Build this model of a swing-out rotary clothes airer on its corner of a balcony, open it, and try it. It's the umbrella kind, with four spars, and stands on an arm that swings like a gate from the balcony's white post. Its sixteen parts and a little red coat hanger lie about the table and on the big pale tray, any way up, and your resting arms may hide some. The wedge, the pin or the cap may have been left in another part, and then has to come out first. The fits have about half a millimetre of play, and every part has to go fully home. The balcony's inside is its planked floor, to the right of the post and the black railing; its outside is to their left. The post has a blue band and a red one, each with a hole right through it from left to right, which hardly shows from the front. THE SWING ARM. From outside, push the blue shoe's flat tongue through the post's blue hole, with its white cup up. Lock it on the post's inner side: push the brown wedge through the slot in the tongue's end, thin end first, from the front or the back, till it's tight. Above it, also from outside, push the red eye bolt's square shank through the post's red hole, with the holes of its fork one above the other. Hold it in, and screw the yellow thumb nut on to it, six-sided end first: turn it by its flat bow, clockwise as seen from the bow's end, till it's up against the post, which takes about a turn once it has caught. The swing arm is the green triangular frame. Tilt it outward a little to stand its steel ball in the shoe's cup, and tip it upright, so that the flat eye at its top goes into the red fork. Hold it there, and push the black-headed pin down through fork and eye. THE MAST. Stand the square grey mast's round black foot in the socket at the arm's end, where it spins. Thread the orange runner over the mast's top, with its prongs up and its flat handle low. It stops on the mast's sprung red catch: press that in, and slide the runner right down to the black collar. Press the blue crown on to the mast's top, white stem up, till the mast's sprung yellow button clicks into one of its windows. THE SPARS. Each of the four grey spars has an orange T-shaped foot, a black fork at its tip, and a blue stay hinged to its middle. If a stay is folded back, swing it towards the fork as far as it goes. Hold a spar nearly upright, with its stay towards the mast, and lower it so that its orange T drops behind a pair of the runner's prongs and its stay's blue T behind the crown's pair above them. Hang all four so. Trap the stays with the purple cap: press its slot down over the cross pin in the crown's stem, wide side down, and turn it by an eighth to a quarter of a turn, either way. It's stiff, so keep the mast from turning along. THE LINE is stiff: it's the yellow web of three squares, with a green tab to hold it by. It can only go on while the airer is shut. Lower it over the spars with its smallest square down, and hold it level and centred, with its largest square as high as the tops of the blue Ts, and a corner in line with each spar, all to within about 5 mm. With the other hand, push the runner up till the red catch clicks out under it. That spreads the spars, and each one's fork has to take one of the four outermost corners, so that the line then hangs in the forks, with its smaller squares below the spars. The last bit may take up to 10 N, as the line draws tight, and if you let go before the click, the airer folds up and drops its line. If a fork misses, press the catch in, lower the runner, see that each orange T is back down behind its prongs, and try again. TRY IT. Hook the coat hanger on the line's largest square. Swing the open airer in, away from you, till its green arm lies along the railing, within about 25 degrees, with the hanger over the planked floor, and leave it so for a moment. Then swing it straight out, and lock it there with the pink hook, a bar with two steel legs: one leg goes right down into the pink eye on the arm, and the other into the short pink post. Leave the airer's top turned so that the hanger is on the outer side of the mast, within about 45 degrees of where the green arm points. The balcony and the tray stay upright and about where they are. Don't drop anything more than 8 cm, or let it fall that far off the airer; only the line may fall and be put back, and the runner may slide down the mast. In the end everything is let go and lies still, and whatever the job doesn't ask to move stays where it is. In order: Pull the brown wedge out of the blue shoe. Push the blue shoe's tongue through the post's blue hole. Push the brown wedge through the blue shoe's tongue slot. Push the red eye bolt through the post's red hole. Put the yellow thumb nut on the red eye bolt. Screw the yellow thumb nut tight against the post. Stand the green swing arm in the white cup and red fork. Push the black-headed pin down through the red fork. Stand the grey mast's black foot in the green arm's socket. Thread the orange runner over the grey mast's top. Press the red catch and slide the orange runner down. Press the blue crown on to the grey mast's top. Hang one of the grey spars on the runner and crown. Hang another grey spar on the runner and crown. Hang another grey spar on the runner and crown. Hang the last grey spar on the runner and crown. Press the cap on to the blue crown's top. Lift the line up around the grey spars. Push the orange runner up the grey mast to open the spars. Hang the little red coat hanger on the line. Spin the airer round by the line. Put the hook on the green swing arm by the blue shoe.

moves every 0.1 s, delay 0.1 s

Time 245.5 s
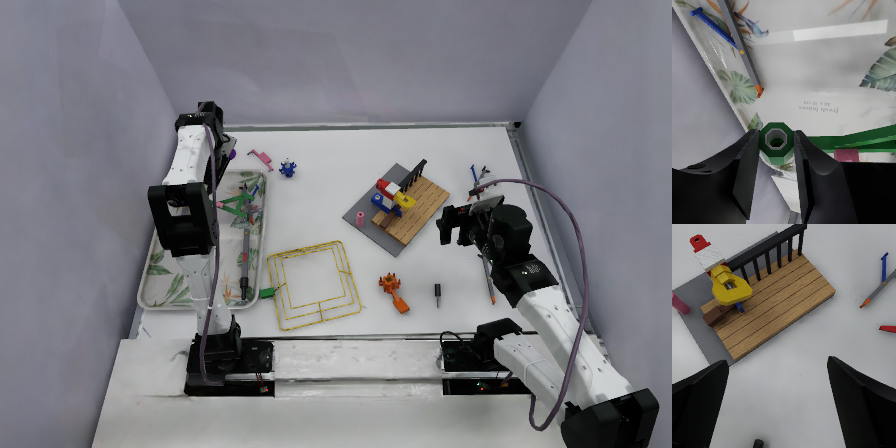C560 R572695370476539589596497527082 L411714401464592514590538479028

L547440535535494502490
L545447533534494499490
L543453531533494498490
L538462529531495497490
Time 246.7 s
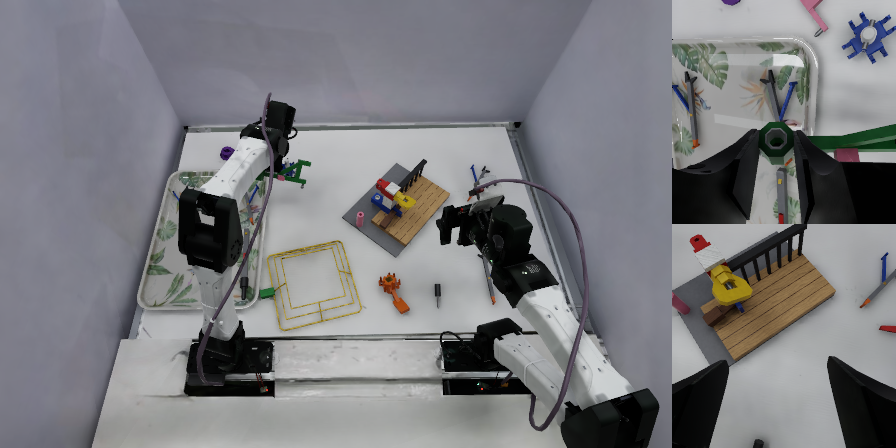C560 R572695370476538589596497527082 L450709419465574558592539506028

L544491524531496488490
L546488520531496486490
L547485518532496484490
L544483515531497484490
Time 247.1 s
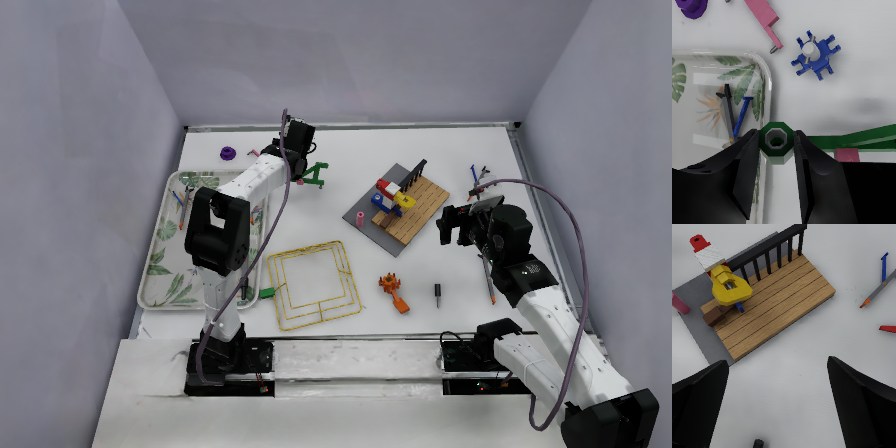C560 R572695370476538589596497527082 L462717421469567568594532512028

L544482510531497482490
L545479507532497480490
L540476506531497480490
L541473502531497478490
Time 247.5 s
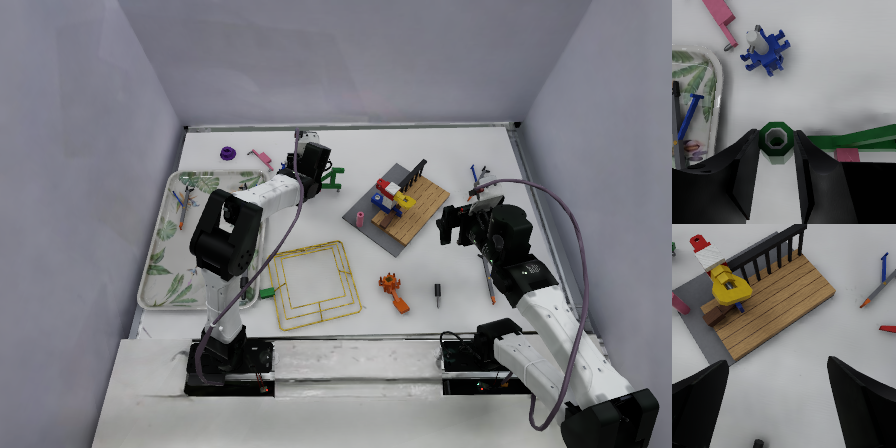C560 R572695370476538589596497527082 L474725419475559577597521515028

L542472498531497476490
L536470498528497478490
L536469493528497476490
L535468490529497474490
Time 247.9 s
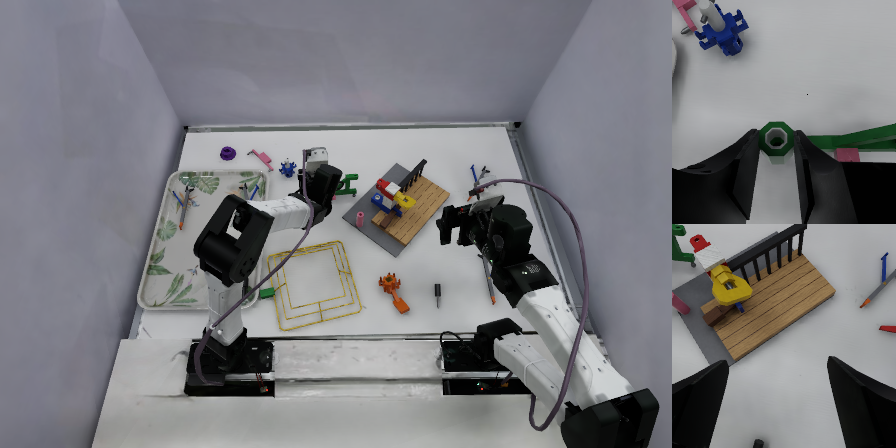C560 R572695370476538589596497527082 L484729414482550585598507517028

L528468491526497476490
L526470490524498476490
L522469493523498477490
L518472493521498478490
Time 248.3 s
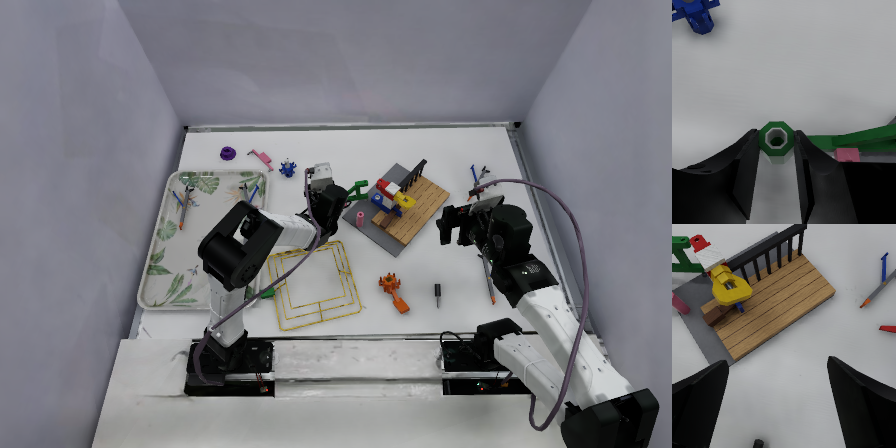C560 R572695370476538589596497527082 L491731408488541590598492517028

L516472496519498481490
L513475502516498484490
L509480505514498487490
L507486505511498489490
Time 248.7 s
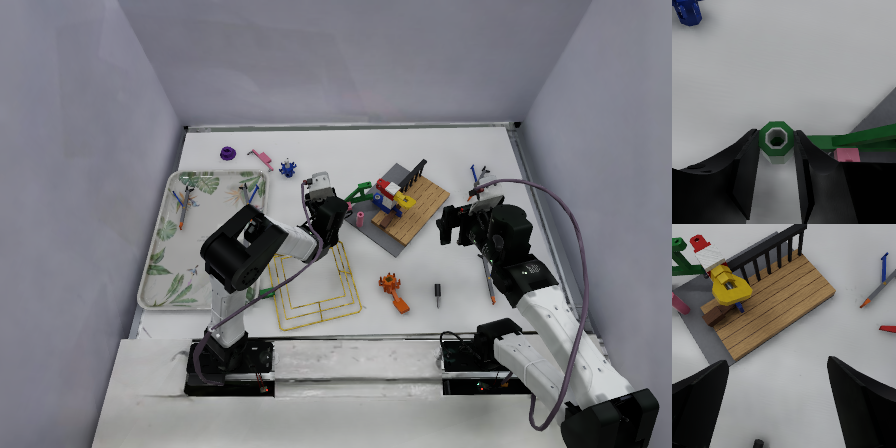C560 R572695370476538589596497527082 L494730405491534594597481516028

L507490505510498490490
L507491505509498491490
L507493505509499492490
L507495505508499492490
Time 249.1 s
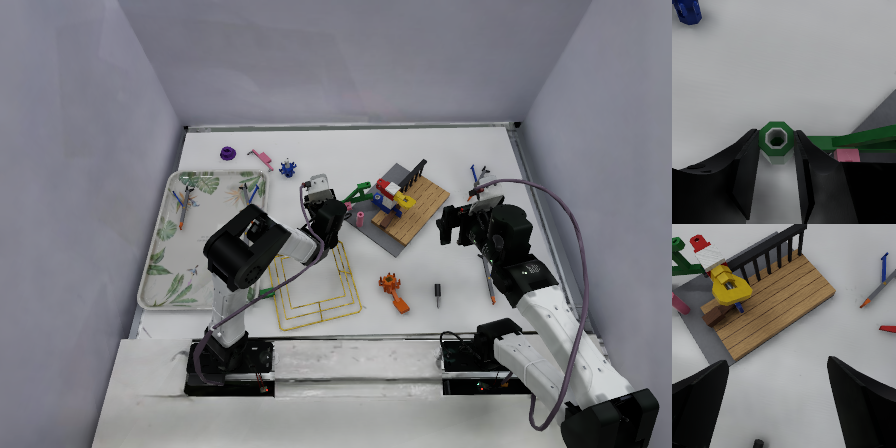C560 R572695370476538589596497527082 L494731405491532594596478516028

L507495505508499492490
L507493504507500493490
L507491504507500494490
L507490503506501494490
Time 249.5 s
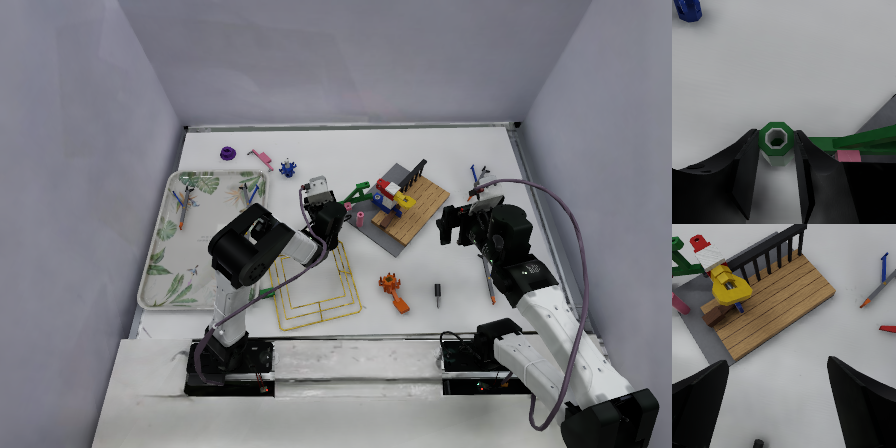C560 R572695370476538589596497527082 L494733406490530595596477517028

L507490503506501494490
L507490503506501494490
L507490503506501494490
L507489503505501495490
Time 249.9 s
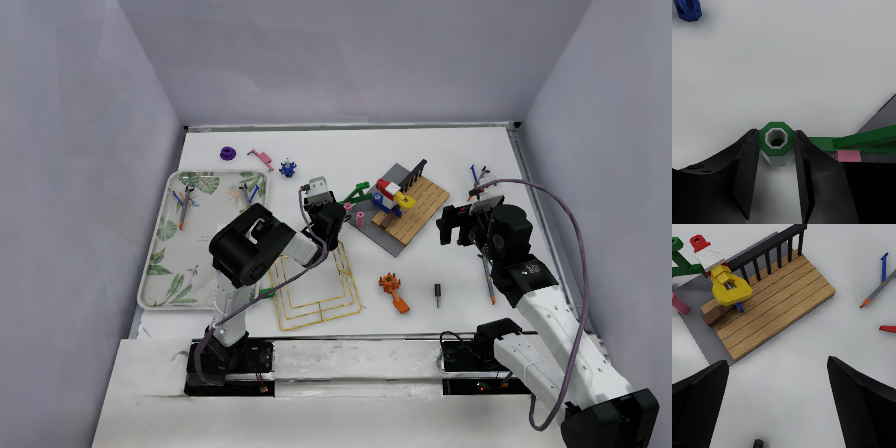C560 R572695370476538589596497527082 L494733406491530595596476517028

L507489503505501495490
L507489503504501496490
L507489503504501496490
L506489503504501496490
